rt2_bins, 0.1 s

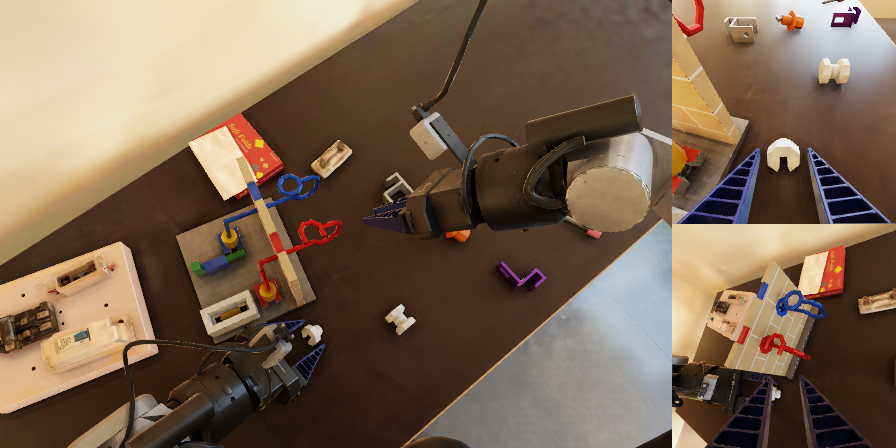R 392 -162 202, 44 68 -59, 41 -74 -54, 28. L 306 -24 19, 26 -83 -50, -95 -30 1, 49. Camera 191 -20 810, 32 -14 -94, -39 -92 0

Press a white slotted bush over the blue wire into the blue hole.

0 128 128 128 128 128 128 182 128 128 128 128 128 128 127
